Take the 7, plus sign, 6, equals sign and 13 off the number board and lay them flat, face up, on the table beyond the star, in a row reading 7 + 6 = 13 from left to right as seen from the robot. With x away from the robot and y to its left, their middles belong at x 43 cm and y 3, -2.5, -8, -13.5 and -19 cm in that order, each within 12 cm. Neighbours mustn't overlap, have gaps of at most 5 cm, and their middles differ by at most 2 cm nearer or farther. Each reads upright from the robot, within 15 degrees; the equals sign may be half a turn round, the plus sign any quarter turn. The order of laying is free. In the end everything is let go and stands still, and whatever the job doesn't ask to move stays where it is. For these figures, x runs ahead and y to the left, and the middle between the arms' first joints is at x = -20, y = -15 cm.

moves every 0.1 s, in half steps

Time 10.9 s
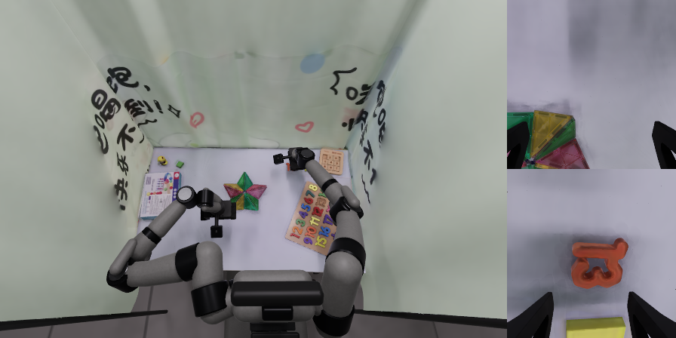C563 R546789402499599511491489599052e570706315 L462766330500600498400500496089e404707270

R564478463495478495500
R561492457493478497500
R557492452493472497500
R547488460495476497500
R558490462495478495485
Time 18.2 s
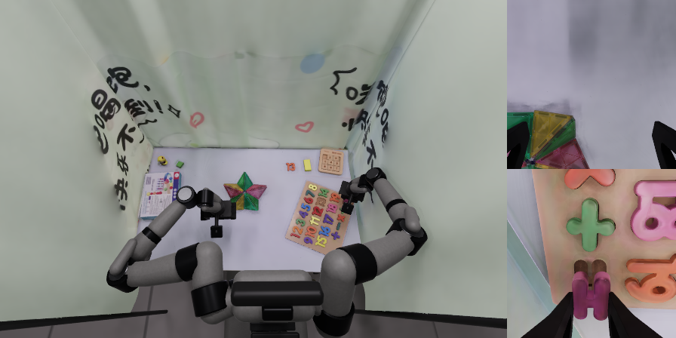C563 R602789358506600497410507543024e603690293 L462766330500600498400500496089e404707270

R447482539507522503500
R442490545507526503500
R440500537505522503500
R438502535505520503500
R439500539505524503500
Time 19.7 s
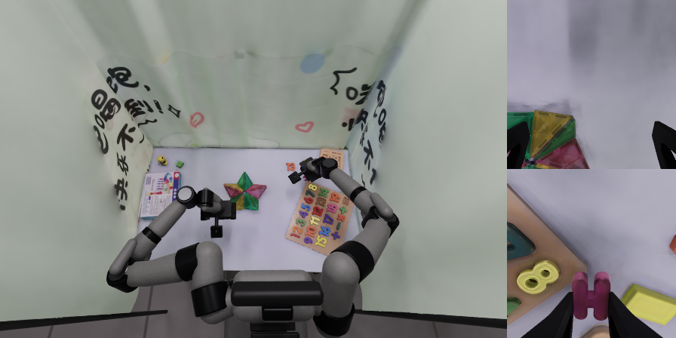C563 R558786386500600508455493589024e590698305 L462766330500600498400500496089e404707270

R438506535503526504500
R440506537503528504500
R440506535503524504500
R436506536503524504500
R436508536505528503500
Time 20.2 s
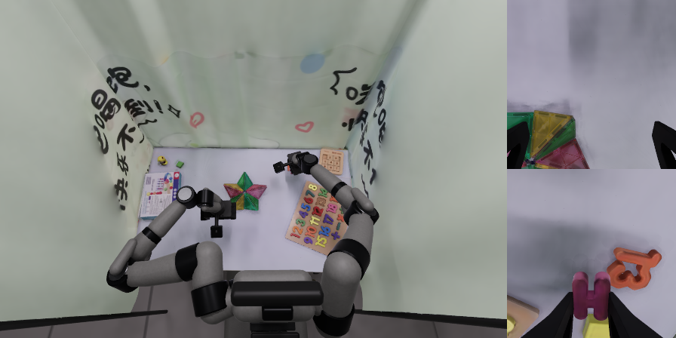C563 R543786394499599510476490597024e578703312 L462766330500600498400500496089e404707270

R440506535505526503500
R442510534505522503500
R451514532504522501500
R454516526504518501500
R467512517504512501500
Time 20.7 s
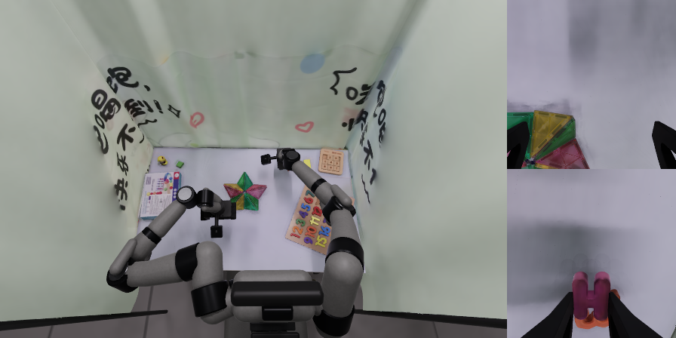C563 R530788401498599512493488599024e564707317 L462766330500600498400500496089e404707270

R478514515504508501500
R489518515504506499500
R492522512
R489520508502504500500
R485512507
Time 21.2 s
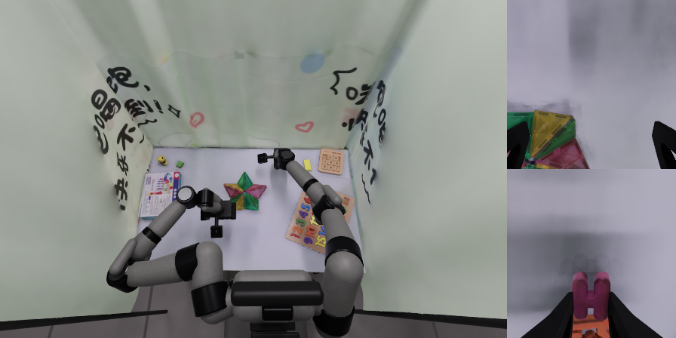C563 R527791403499599513498487599024e557708318 L462766330500600498400500496089e404707270

R493512506
R501514504
R505516503
R501516504
R501516504
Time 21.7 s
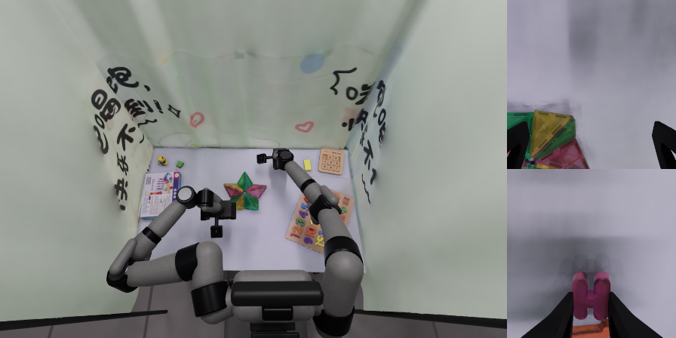C563 R527793404499599513498487599024e554709318 L462766330500600498400500496089e404707270

R498512502
R500510502502502500514
R502506502502502500510
R502506502502502500506
R502506502
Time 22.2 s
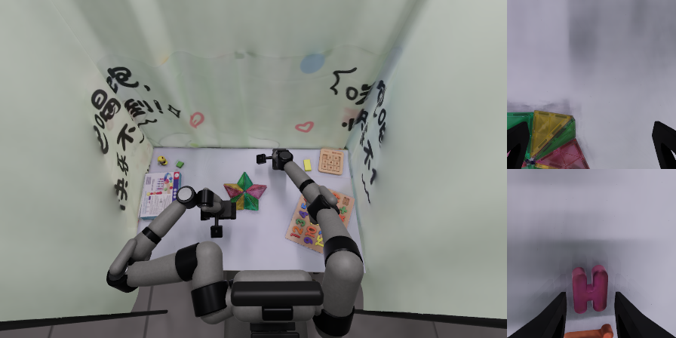C563 R526794404498599514498486599034e553709318 L462766330500600498400500496089e404707270

R502504502
R504504501
hold
hold
hold
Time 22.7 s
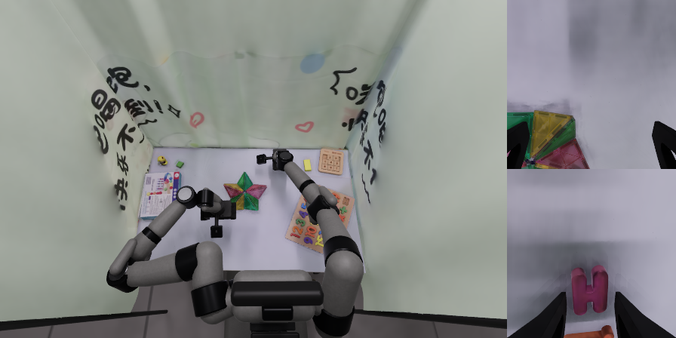C563 R527795404499599514499486599034e554709318 L462766330500600498400500496089e404707270

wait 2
R505478493500496500500
R511456485500492498500
R529452472498480498500
R549460459495470497500
R558482445493466493500
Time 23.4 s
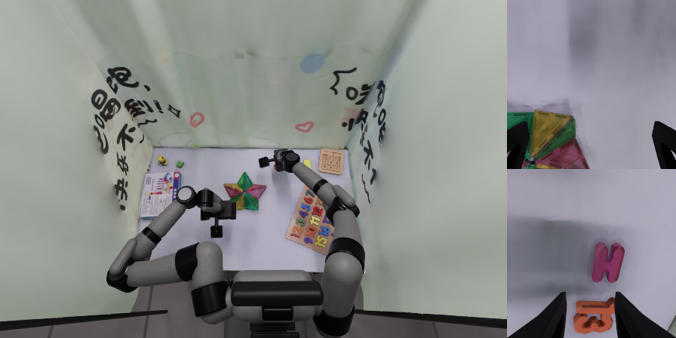C563 R530787398497599514481486597034e569705315 L462766330500600498400500496089e404707270

R555490442493466493500
R549492441493464495520
R548488445493464497520
R550492443493464497511
R547494441495464495500
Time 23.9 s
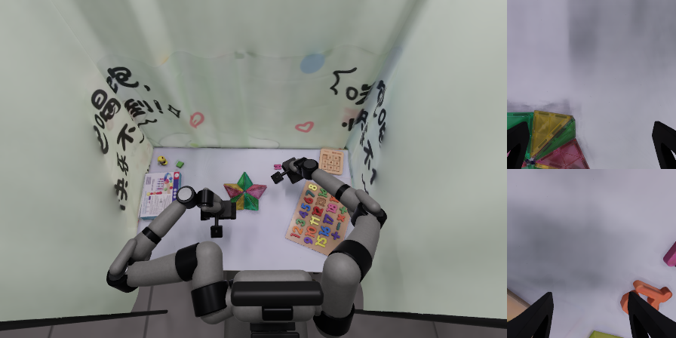C563 R541786383497600508450492586053e585699308 L462766330500600498400500496089e404707270

R545494442495464495500
R542490447495464497500
R545490450497464496500
R546492448497462496500
R544496446497462496500
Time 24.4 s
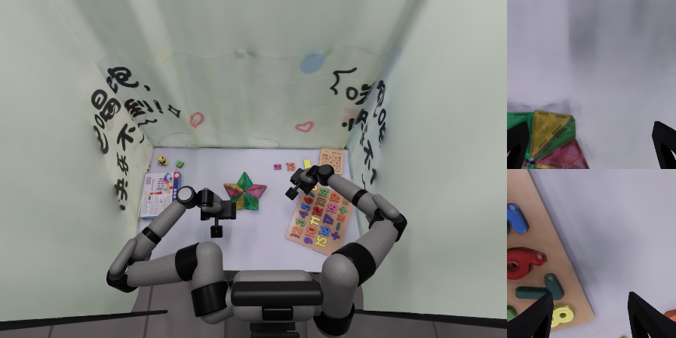C563 R551786370498600503424496565053e594692301 L462766330500600498400500496089e404707270

R539498453497468496500
R526498468497478496500
R519502474498482498500
R513504475500482500500
R515508474500484498500
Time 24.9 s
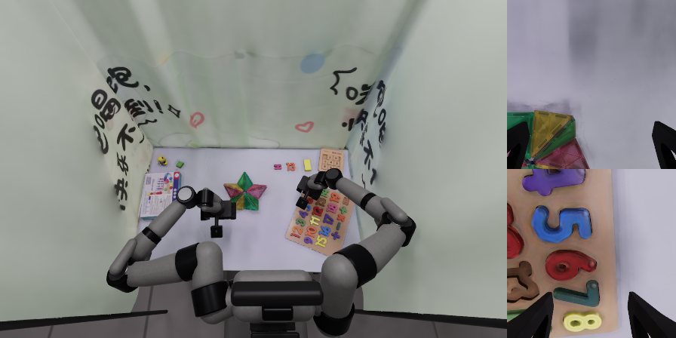C563 R557787362500600502413499550053e598690298 L462766330500600498400500496089e404707270

R514508479498488498500
R507504484498492500500
R504506489
R504510491
R502512491
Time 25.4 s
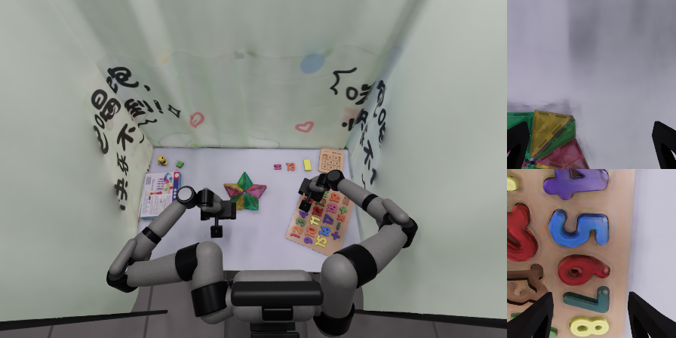C563 R559788361500600502411499546053e598689297 L462766330500600498400500496089e404707270

R502514491
R504514491498498498500
R504514491
R498510492
R499506494
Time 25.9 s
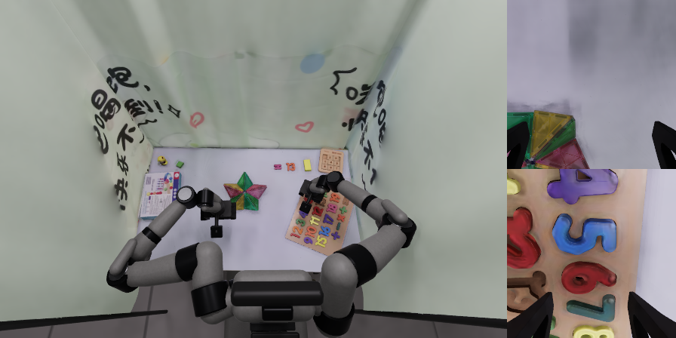C563 R560790360500600502411499546053e598690297 L462766330500600498400500496089e404707270

R501504494
R501504494
R499502494
R499502494
R499502496
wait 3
R498506500
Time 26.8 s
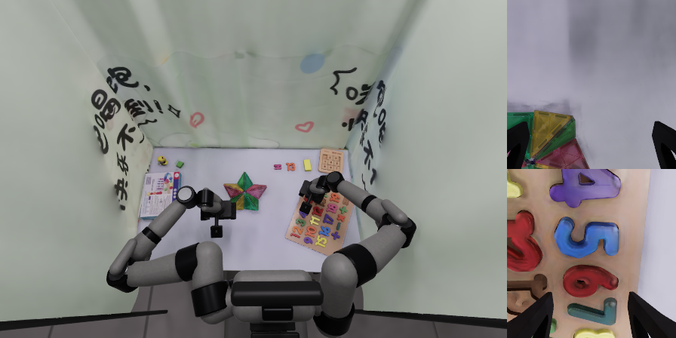C563 R560791360500600501411500545053e598691297 L462766330500600498400500496089e404707270

R498512502
R501516504
R501516506
R499512504
R497508505
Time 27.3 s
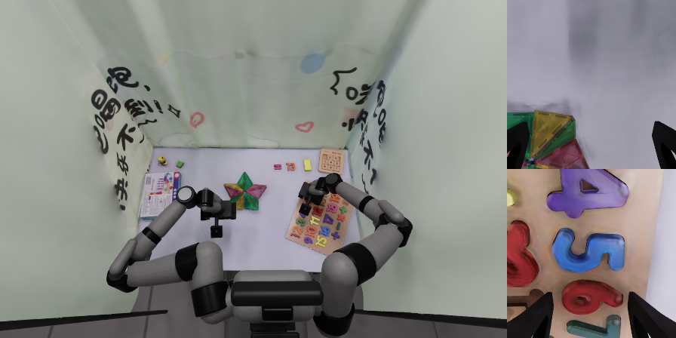C563 R559795359501600500411501545053e597693298 L462766330500600498400500496089e404707270

R499502506
R502500508
R502500508502500500483
R502498508502500500483
R499498506502500502492
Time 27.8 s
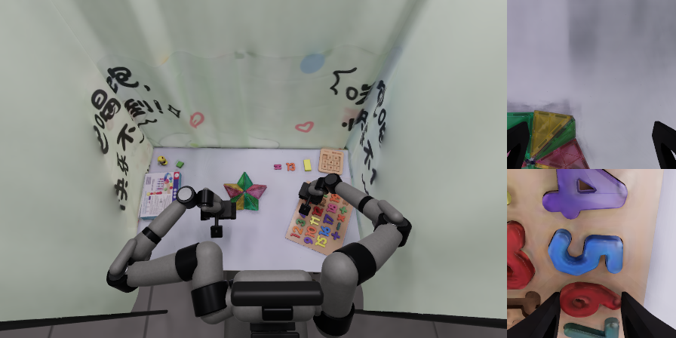C563 R559796359501600501410500544042e597694298 L462766330500600498400500496089e404707270

R501498506502502502494
R501498504500502500494
R501498504500500500494
R505496503500500500504
R504496499
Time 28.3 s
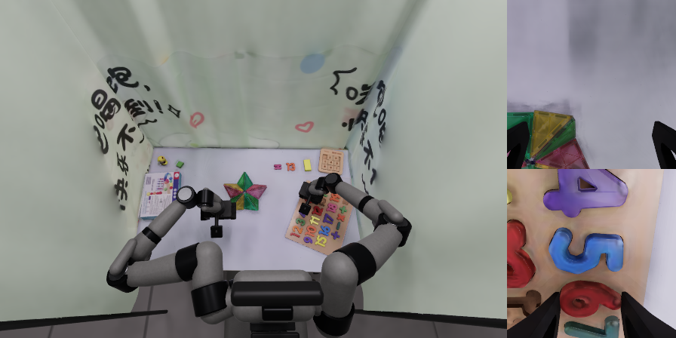C563 R559795360500600501410500544042e597693298 L462766330500600498400500496089e404707270

R504494499
R500492500
R502488500
R502484500
R500472500
R498464498
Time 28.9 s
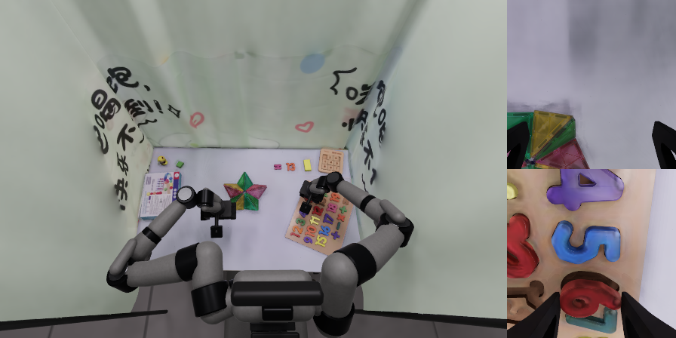C563 R560793360500600501411499545042e597692298 L462766330500600498400500496089e404707270

R500474498
R501490496
R500498492
R500500492
R500500492
R500500492
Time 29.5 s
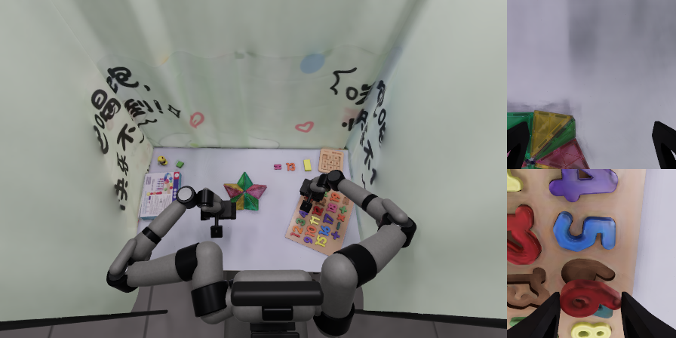C563 R560790361500600502411499545042e598690297 L462766330500600498400500496089e404707270

R499500494
hold
hold
hold
R483490516502514502500
R468480531505526503500
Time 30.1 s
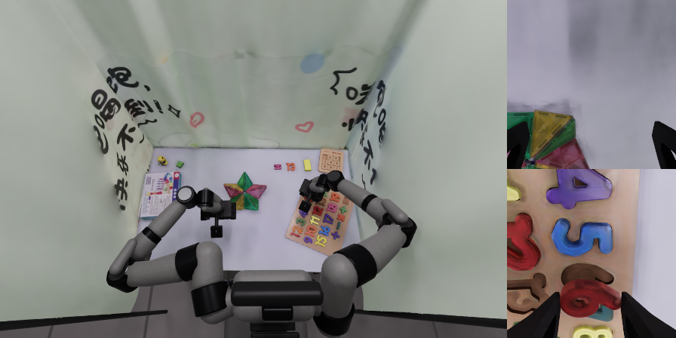C563 R558789361500600501413499550042e598690298 L462766330500600498400500496089e404707270

R454482546507534503500
R444488554507536505500
R458494535505520505500
R460502533505522503500
R457508541505534503500
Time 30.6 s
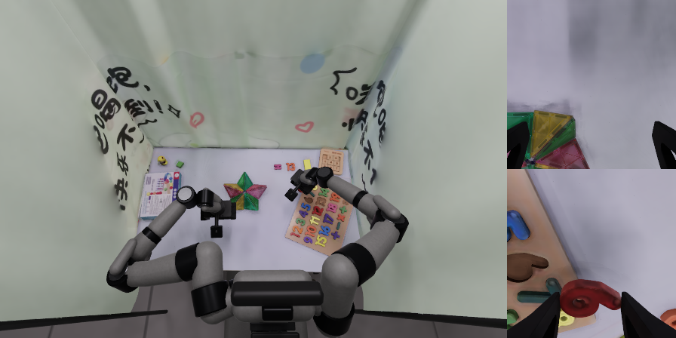C563 R548786371498600507429494570042e594693301 L462766330500600498400500496089e404707270

R461504530503524504500
R460502533503522505500
R460504545505534503500
R470506535502526502500
R455504530503522505500
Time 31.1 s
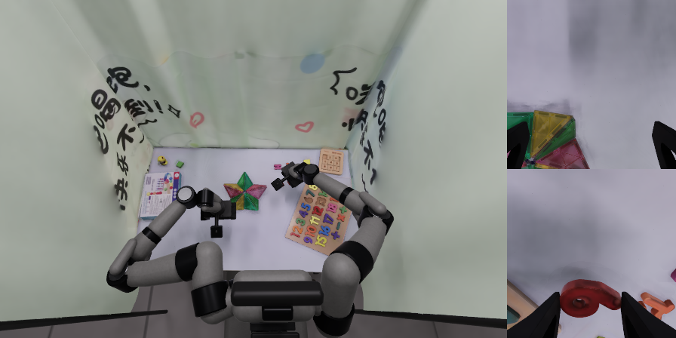C563 R538786380497599511446489584042e587698307 L462766330500600498400500496089e404707270

R456506544505534505500
R472506534502526502500
R457504529503522504500
R455506542505534505500
R468504533503526504500
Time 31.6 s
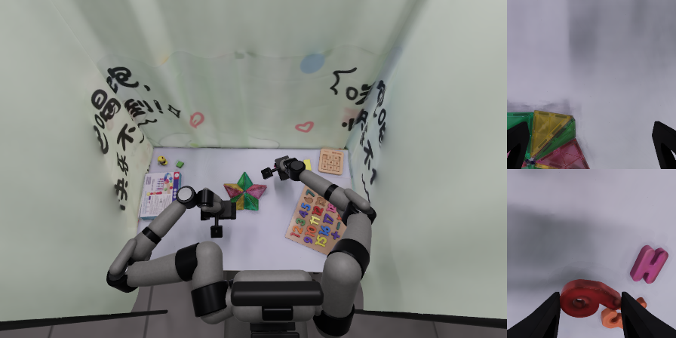C563 R529786389497599515469485594042e577704312 L462766330500600498400500496089e404707270

R457504531503522504500
R454506544507532503500
R468506533505524503500
R457508529505520505500
R465510540507528503500
